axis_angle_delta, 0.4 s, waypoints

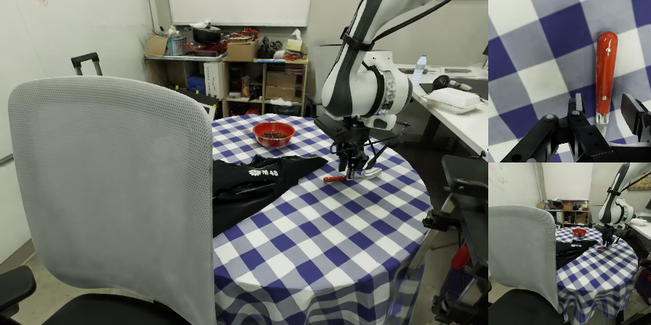R 403 -303 31, -1 1 -100, 60 -80 -1, 42. Camera 393 414 470, 38 -76 -53, -90 -44 0

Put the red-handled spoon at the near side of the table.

position: 0.2 -0.3 -1.5; rotation: -0.45 -0.48 0.75 0.7; gripper: 4.2
